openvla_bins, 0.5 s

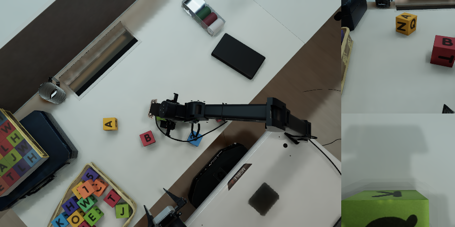R -29 7 1039, -46 3 89, 22 -96 15, 44. L -55 315 909, -64 -68 36, 76 -64 12, 88. Camera 1059, 0 -16 -99

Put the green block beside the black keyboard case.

128 125 120 128 127 126 0 128 128 128 128 128 128 255
